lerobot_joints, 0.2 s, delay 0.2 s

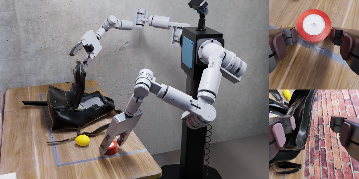R joints 6 59 6 -68 -50 -38 68, 787 -62 357, 45 83 -34, 46 11 88, 101. L joints -123 -50 101 -91 -68 94 40, 618 482 36, 28 -45 -85, -84 -54 0, 101. Torso joints 321. Base. Head 14 42. Camera 707 1942 887, -13 -93 -34, -99 14 0
{"right_j1.pos": 5.6, "right_j2.pos": 58.8, "right_j3.pos": 5.7, "right_j4.pos": -68.3, "right_j5.pos": -49.8, "right_j6.pos": -38.1, "right_j7.pos": 67.7, "right_grip.pos": 100, "left_j1.pos": -123.1, "left_j2.pos": -49.8, "left_j3.pos": 101.1, "left_j4.pos": -90.9, "left_j5.pos": -68.4, "left_j6.pos": 93.5, "left_j7.pos": 39.5, "left_grip.pos": 99, "t1.pos": 320.5, "forward.pos": 0.0, "left.pos": 0.0, "turn_left.pos": 0.0, "pan.pos": 13.9, "tilt.pos": 42.0}

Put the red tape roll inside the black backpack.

{"right_j1.pos": 5.6, "right_j2.pos": 58.8, "right_j3.pos": 5.7, "right_j4.pos": -68.3, "right_j5.pos": -49.8, "right_j6.pos": -38.1, "right_j7.pos": 67.7, "right_grip.pos": 100, "left_j1.pos": -123.1, "left_j2.pos": -49.8, "left_j3.pos": 101.1, "left_j4.pos": -90.9, "left_j5.pos": -68.3, "left_j6.pos": 93.5, "left_j7.pos": 39.5, "left_grip.pos": 68, "t1.pos": 320.5, "forward.pos": 0.0, "left.pos": 0.0, "turn_left.pos": 0.0, "pan.pos": 13.9, "tilt.pos": 42.0}
